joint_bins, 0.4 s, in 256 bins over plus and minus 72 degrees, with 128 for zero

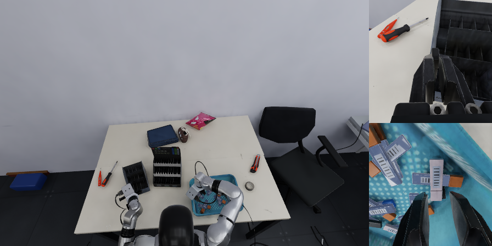R joints -91 -54 86 -6 5 16 72, 272 -114 55, -2 0 -100, 73 68 -1, 27. L joints -9 38 14 -33 -61 44 54, 311 296 110, 81 46 -35, 49 -87 -1, 5. Camera -92 -32 1077, 67 -2 -75, -7 -100 -3

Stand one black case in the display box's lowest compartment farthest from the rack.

132 132 130 132 125 128 123 85 133 124 121 136 141 115 118 0
